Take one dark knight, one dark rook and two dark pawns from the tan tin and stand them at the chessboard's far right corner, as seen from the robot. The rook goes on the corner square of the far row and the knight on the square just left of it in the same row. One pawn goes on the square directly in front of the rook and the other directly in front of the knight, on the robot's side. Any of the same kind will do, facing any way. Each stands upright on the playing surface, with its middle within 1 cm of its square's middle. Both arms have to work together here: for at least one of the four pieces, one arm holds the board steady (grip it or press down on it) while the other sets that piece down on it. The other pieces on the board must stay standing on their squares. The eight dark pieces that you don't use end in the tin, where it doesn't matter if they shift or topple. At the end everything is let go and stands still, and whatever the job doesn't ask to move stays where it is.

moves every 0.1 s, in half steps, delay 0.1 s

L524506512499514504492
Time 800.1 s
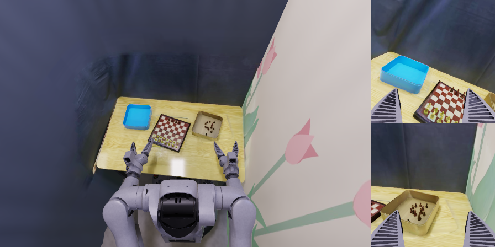C562 R558780362500537593600498501119e537736201 L433776366504532595594467507119e441740201

L549512523496530507492
L566512530496538507487e399568548
L570510535497538510491e392568563
L568514534497538513487
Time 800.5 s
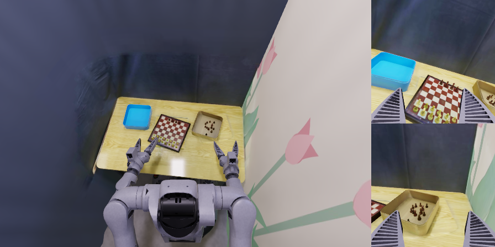C562 R558780362500537593600498501119e537736201 L442779370521536591595472489103e430749208

L570512535497536510492
L545506525499524507500
L542504525499522507492
L556514527495528509491
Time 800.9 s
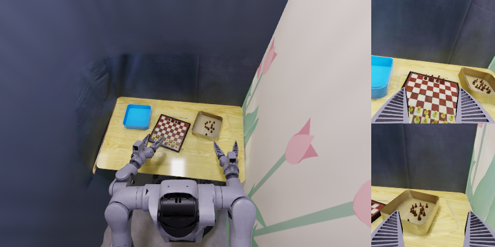C562 R558780362500537593600498501119e537736201 L454782375537540584593477470090e415760222

L547508524496524507500
L549506526498524509492e440518586
L560512528497528510492e432514605
L543512526498522512500
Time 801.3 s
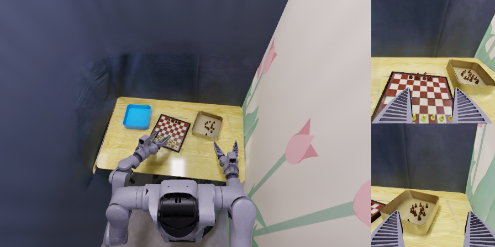C562 R558780362500537593600498501119e537736201 L465785379550545575587481454076e404766240

L544510529498522512491
L555514531497526510491
L548508530497522510500
L548508530497522510492
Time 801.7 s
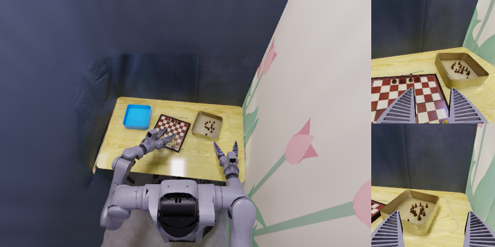C562 R558780362500537593600498501119e537736201 L476788384558550564579485440064e395767260

L557510532495524512492e462472622
L545508533498522512500e464466611
L536508541500520516491
L551508538498522514491
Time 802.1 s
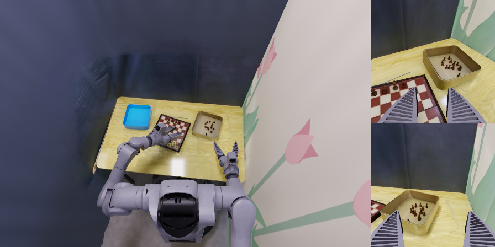C562 R558780362500537593600498501119e537736201 L488792389564557552569488428053e390763282

L543502539498520512500
L540502542500520513492e489440609
L548508543498522514492e494426618
L535498548502518513500
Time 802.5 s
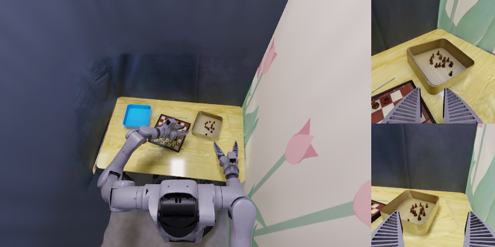C562 R558780362500537593600498501119e537736201 L500796392566565538556490418039e390754305

L540492549502520513491
L552500544500526513491
L541490545502518510500
L544486548504520511492
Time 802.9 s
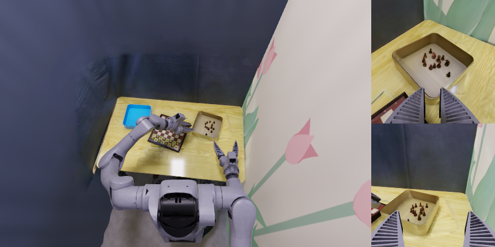C562 R558780362500537593600498501119e537736201 L510799398565571526543493410028e394741325

L560500538501528514492e554412593
L542484541504520508500e539428565
L538482545505520507500
L544506532504526511500
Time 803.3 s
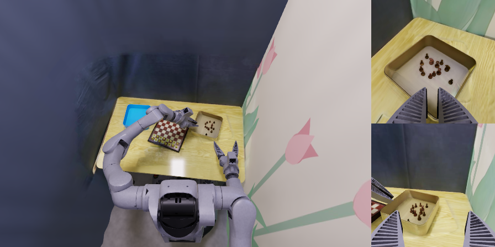C562 R558780362500537593600498501119e537736201 L519802403562577514528495404019e403729339

L536494528505520507500
L530496523503520505500
L524514515502522507500
L523510517503520505500
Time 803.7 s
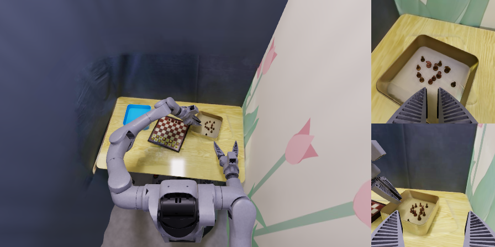C562 R558780362500537593600498501119e537736201 L525805407559581505512497401019e414720347

L517506511502514504500
L512508508502512504500
L507510504502514504500
L506510502503512503500
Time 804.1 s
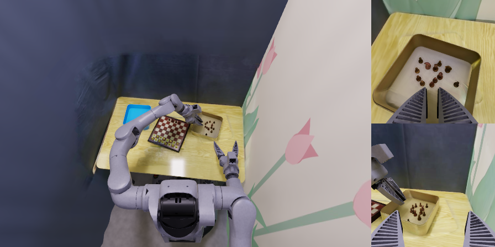C562 R558780362500537593600498501119e537736201 L527808408556583500502498400019e422716350

L505508504503510503500
L503510500500510503500
L504508501500510503500
L503508503503510503500
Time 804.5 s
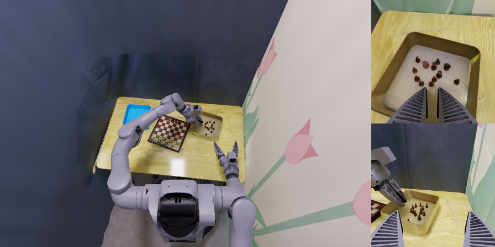C562 R558780362500537593600498501119e537736201 L528810409555584496495499400019e426715351

L503504503502508501500
hold
hold
hold
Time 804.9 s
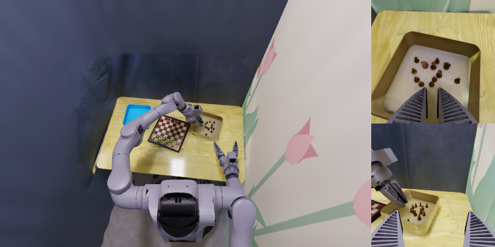C562 R558780362500537593600498501119e537736201 L528811409554584495491499400019e429713352

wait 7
Le502472504
Le511444509
L497486516e509446508
L497488513
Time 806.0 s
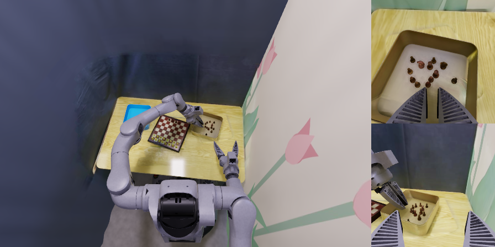C562 R558780362500537593600498501119e537736201 L528812407554584493490498401019e430709353

L497494513
L496502507
L496502505
hold
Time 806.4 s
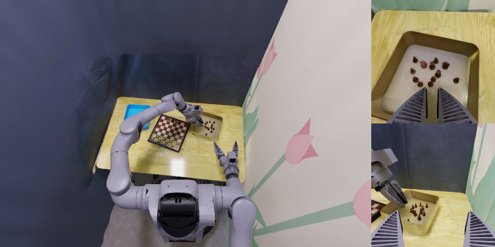C562 R558780362500537593600498501119e537736201 L528811408554584494490499400019e431707353

hold
hold
hold
hold
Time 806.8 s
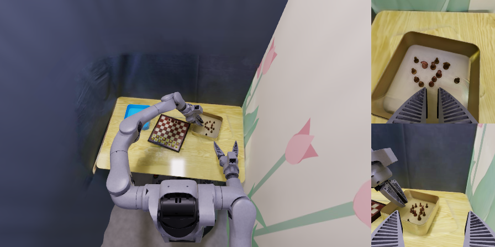C562 R558780362500537593600498501119e537736201 L528811409554584495490500400019e431706353

hold
L508512499
L516522500
L515524497
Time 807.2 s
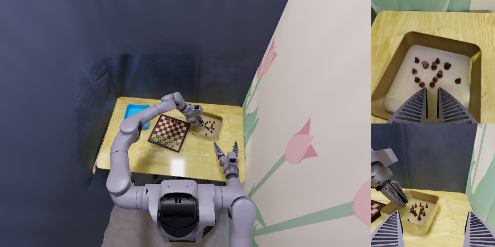C562 R558780362500537593600498501119e537736201 L529811409554584495491500400019e432706353

L513522498
L510520498
L508518496
L505516497
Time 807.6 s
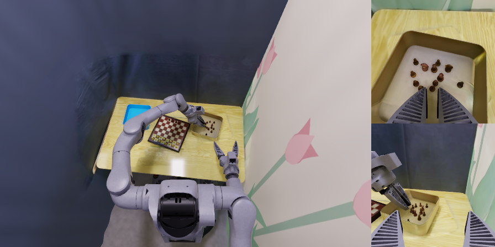C562 R558780362500537593600498501119e537736201 L531815409554584495491500400019e435708353

L503512500
L503512500
L504514498
L505516497
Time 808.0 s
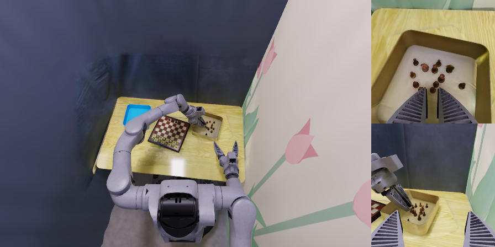C562 R558780362500537593600498501119e537736201 L532816409554584495491500400019e437709353

L503512497
L500508497
L498506499
L498506499
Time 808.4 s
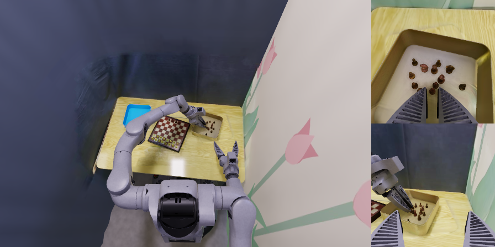C562 R558780362500537593600498501119e537736201 L533817409554584495491500400019e438710353

L498506499
hold
hold
hold
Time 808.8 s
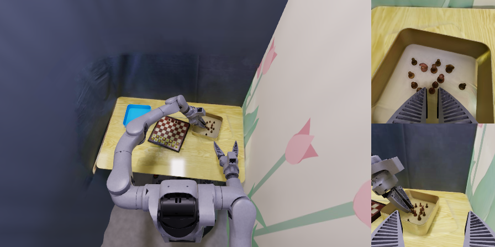C562 R558780362500537593600498501119e537736201 L533818409554584495490500400019e438710353

hold
L500500500500500500495
L500500500500500500495
L500500500500500500493
L500500500500500500495
L500500500500500500495
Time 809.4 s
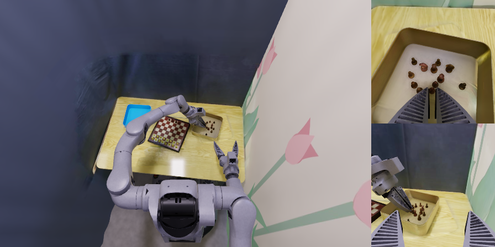C562 R558780362500537593600498501119e537736201 L533818409554584495490500400009e438710353

L500500500500500500495
L500500500500500500495
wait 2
L500484500500500500507
L500468500
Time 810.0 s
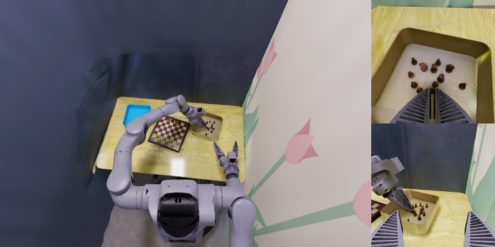C562 R558780362500537593600498501119e537736201 L533818408554584494490500400006e437709353

L494440500
L492422501
L466432500
L444448497
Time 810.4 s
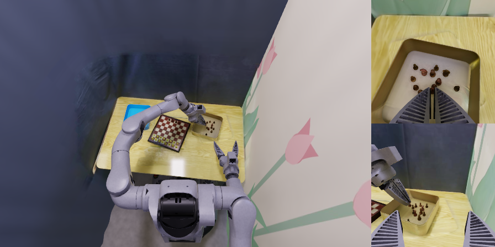C562 R558780362500537593600498501119e537736201 L531808408554584495490500401006e432704353

L440460496
L436474495
L429486494
L430492493
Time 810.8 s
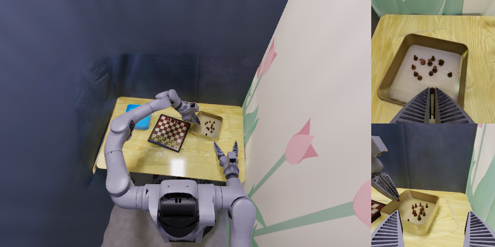C562 R558780362500537593600498501119e537736201 L520802407554584495490500400006e420701352

L431494491
L431496491500502500500
L437496494
L456496497
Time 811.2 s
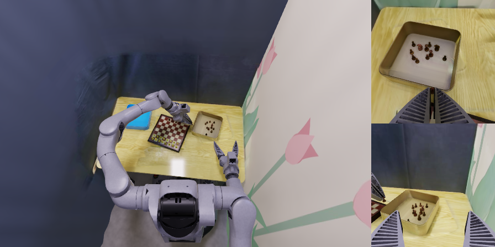C562 R558780362500537593600498501119e537736201 L506802405554584494490500401006e410700349

L466504497
L470510495
L473512495
L480510493
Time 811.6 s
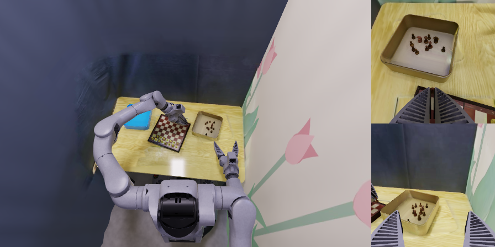C562 R558780362500537593600498501119e537736201 L500803405554584495490501401006e405700347

L484508494
L487508494
L487508494
L487506494
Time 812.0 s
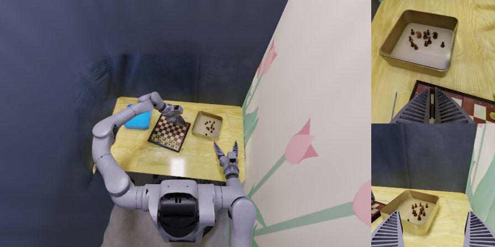C562 R558780362500537593600498501119e537736201 L497805405554584495490501401006e403701346

L488506495
L488506495
L491504495
L495502496
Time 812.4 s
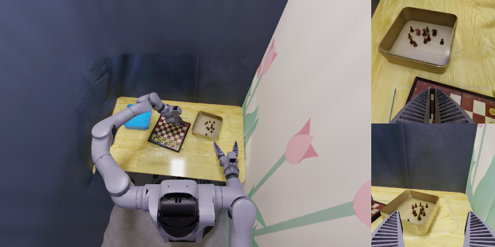C562 R558780362500537593600498501119e537736201 L495806405554584495490501401006e402701345

L498500496
L498500496
L498500496
L498500496
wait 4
L500512497
L500522497
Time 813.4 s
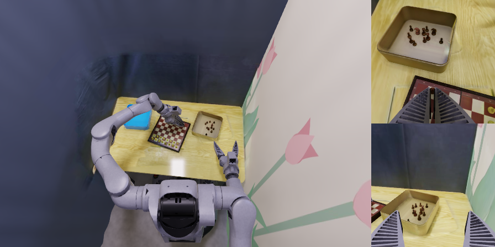C562 R558780362500537593600498501119e537736201 L494806404554584494489500401006e402701345

L500522500
L500518503
L502516504
L502516504
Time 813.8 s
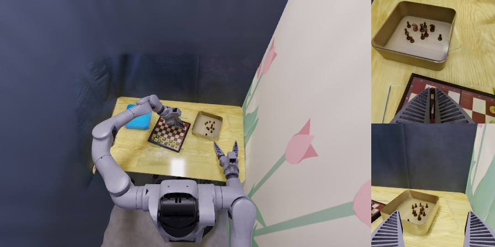C562 R558780362500537593600498501119e537736201 L494810403554584494489500401006e402703345

L503514503
L503508503
L502508504
L500510506
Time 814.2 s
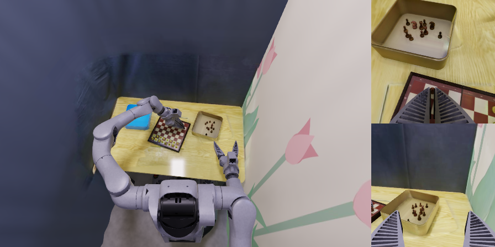C562 R558780362500537593600498501119e537736201 L494812403554584494489500401006e403704345

L502510504
L502506504
L502502504
L502502504
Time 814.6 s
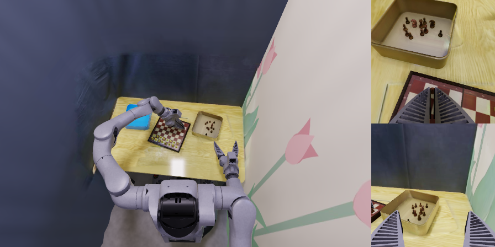C562 R558780362500537593600498501119e537736201 L494814404554584494489500401006e403705345

L500502503
L500500503
hold
hold
L500500503500500500514
L499500502500500500514
L500500500500500500509
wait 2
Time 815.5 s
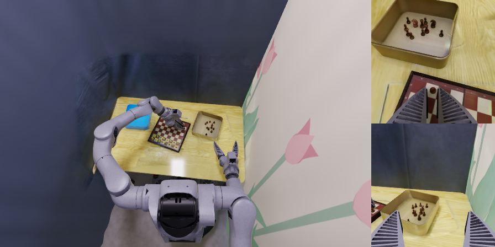C562 R558780362500537593600498501119e537736201 L494814404554584494489500401018e403705345

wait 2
L500482500
L500462500
L527444505500502500500
L556434508
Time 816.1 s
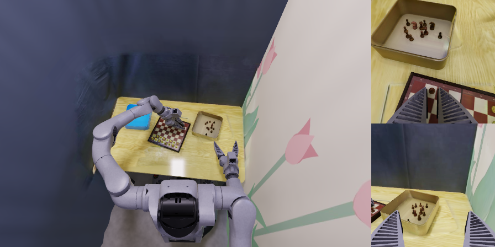C562 R558780362500537593600498501119e537736201 L495810404553585494489500401018e403703346

L574454508498504499500
L577480508498504499500
L581490506498504499500
L556492503
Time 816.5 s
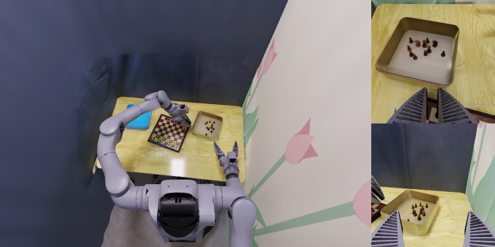C562 R558780362500537593600498501119e537736201 L508804406553584493487500401018e412701349

L556494503501504498500
L567496504
L574498505500504500500
L554500504
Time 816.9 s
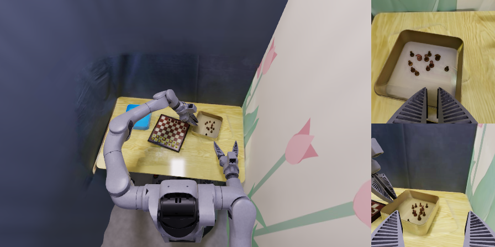C562 R558780362500537593600498501119e537736201 L519804407553584492485500401018e422701352

L540510500
L528520501
L526522501
L521520500498502499500
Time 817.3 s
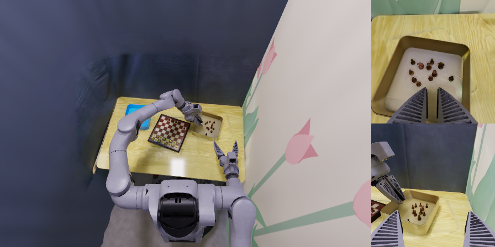C562 R558780362500537593600498501119e537736201 L527806407553584491484500401018e430703353

L516516500
L513512498
L511510496
L510510498
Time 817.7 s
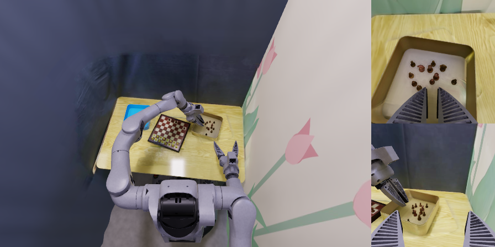C562 R558780362500537593600498501119e537736201 L529809408553584491484500401018e434705353

L508510499500502500500
L508508499e518496500
L510508498e518494500
L510496506
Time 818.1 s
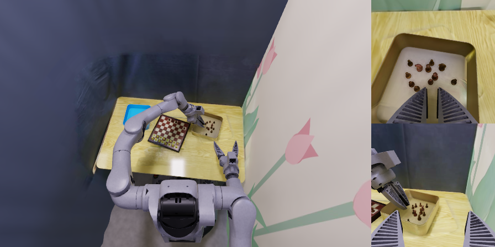C562 R558780362500537593600498501119e537736201 L530812407553584490483499402018e437706353

L507494504
L504494501
L504494501
L504494501
L503494500
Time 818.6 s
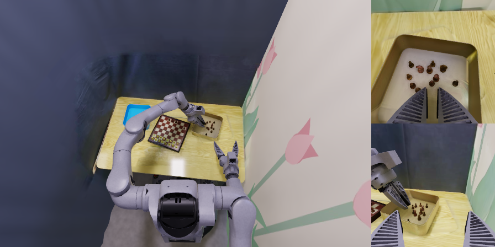C562 R558780362500537593600498501119e537736201 L531812407553584490482499402018e438705353

L502496501
hold
hold
hold
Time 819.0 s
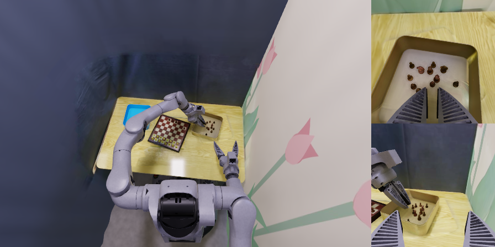C562 R558780362500537593600498501119e537736201 L531812408553584490483500402018e439705353

hold
L508510496
L514520496
L515522495
L511520496
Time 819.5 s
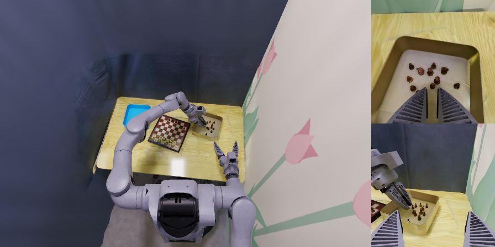C562 R558780362500537593600498501119e537736201 L533813407553584490483499401018e440706353

L508518496
L507516498
L504516498
L503512500
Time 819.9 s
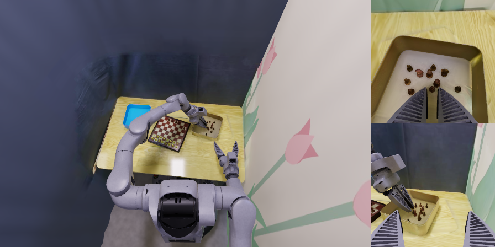C562 R558780362500537593600498501119e537736201 L535816407553584490483499401018e443708353

L503512500
L504512498
L504514498
L503510500
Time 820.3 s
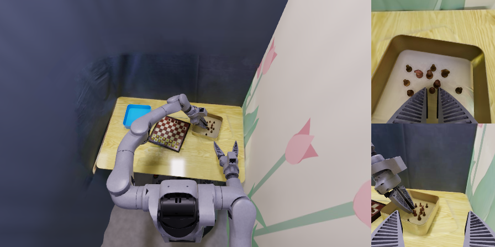C562 R558780362500537593600498501119e537736201 L536817407553584490483499401018e444708353

L501506498
L498504499
L498506499
L497506500
L497506500
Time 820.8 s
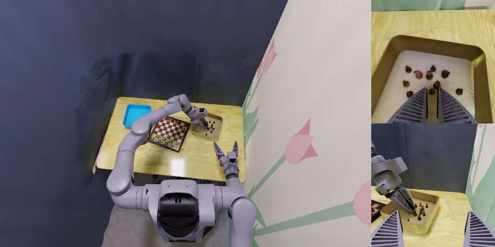C562 R558780362500537593600498501119e537736201 L536818407553584490483499402018e445709352

hold
hold
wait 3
L500500500500500500495
L500500500500500500495
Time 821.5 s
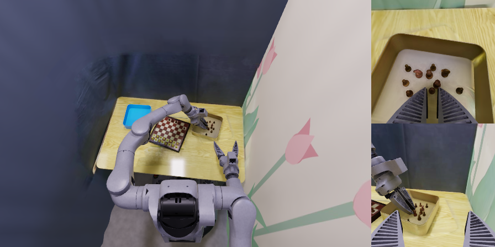C562 R558780362500537593600498501119e537736201 L536818407553584490483499402017e445709352

L500500500500500500494
L500500500500500500495
L500500500500500500495
L500500500500500500495
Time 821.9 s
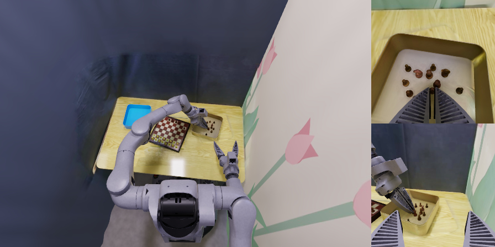C562 R558780362500537593600498501119e537736201 L536818407553584490483499402006e445709352

L500500500500500500495
L500500500500500500495
L500500500500500500495
L500480500500500500507
L500460500
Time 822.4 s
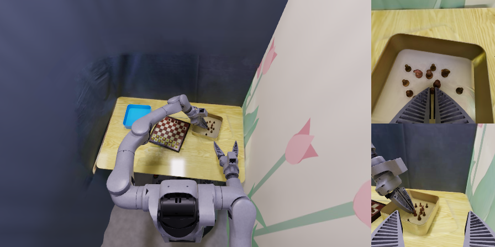C562 R558780362500537593600498501119e537736201 L536818406553584490482499402006e444708353

L489430504500496500500
L479408503501494498500
L452430507501492498500
L431460507500492500500
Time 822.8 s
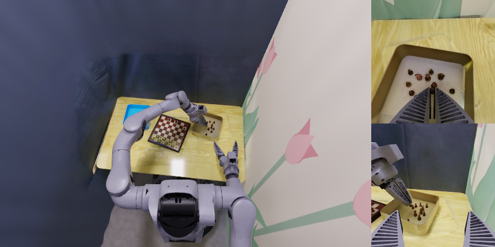C562 R558780362500537593600498501119e537736201 L533806406553584491484500401006e435702353

L424474506500492500500
L454480505500494500500
L452488504500494500500
L440492499498492499500
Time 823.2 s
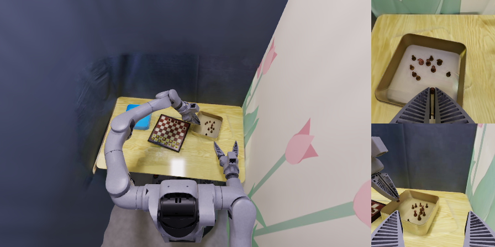C562 R558780362500537593600498501119e537736201 L521802406553584494488500401006e422699352

L425494502498490499500
L448494503500494500500
L449496501500494500500
L438496499500494500500
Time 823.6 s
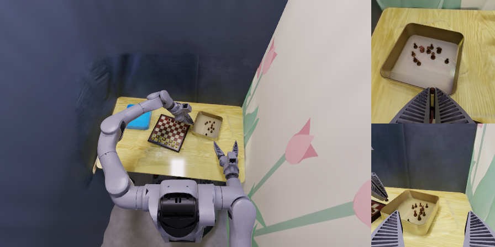C562 R558780362500537593600498501119e537736201 L509802406554584496492500400006e411698349

L431498501500492500500
L449496501
L463502500498496499500
L469508500
